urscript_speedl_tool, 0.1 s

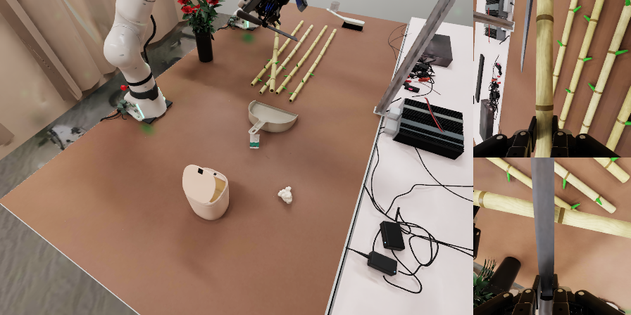R 117 476 1131, -47 87 13, 6 18 -98, 17. L 191 533 1252, 67 70 -24, -69 71 13, 20. Camera 770, -2 79 61, 100 3 0

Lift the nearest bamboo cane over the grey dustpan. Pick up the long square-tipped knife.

speedl(in_tool([0.007, -0.030, 0.012, -0.03, 0.04, -0.04]), a=5) # right
rq_move(254) # right
speedl(in_tool([0.000, 0.000, 0.000, 0.00, 0.00, 0.00]), a=5) # left
rq_move(255) # left
